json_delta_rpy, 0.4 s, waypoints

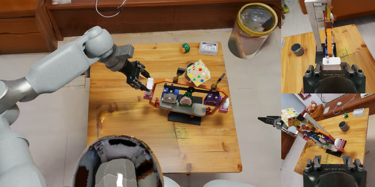R 328 -466 319, 47 63 -61, 30 -77 -56, 59. L 487 -64 264, -7 -59 -80, -99 17 -4, 49. Camera -64 -32 1318, 44 0 -90, 0 -100 0

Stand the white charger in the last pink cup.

{"right": {"position": {"x": 1.0, "y": -4.6, "z": 0.4}, "rotation": {"roll": 0.0, "pitch": -0.2, "yaw": 0.0}, "grip": 0.59}, "left": {"position": {"x": 1.3, "y": -2.1, "z": -1.2}, "rotation": {"roll": 0.2, "pitch": 0.2, "yaw": 0.0}, "grip": 0.07}}
